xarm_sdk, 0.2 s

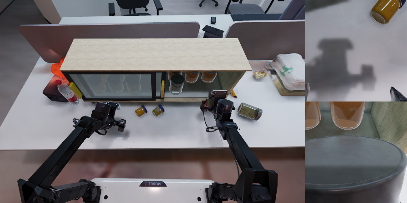R 452 -346 174, 85 -17 -49, -12 -98 12, 79. L 332 204 155, 45 -14 -88, -28 -96 1, 88. Camera 6 -15 891, 52 2 -85, 2 -100 -1
right.set_servo_cartesian([452.3, -346.0, 174.0, 166.0, -59.3, 5.1])
right.set_gripper_position(762)
left.set_servo_cartesian([331.6, 204.1, 154.6, 179.3, -28.3, -15.9])
left.set_gripper_position(842)

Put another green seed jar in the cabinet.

right.set_servo_cartesian([484.1, -348.5, 209.1, 163.2, -75.2, 5.2])
right.set_gripper_position(556)
left.set_servo_cartesian([331.6, 204.1, 154.7, 179.3, -28.4, -15.9])
left.set_gripper_position(850)
